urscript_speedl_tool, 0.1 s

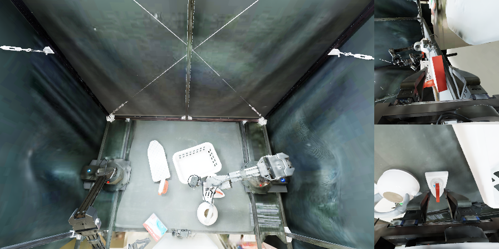R 170 1074 83, 14 99 -5, 31 1 95, 34. L -193 1119 -179, 91 24 33, -24 97 -6, 58. Camera 1146, 2 90 44, 100 -2 0

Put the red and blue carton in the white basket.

speedl(in_tool([-0.003, -0.003, 0.000, 0.00, 0.00, 0.00]), a=5) # right
rq_move(96) # right
speedl(in_tool([0.004, -0.008, 0.001, -0.01, -0.03, 0.02]), a=5) # left
rq_move(12) # left
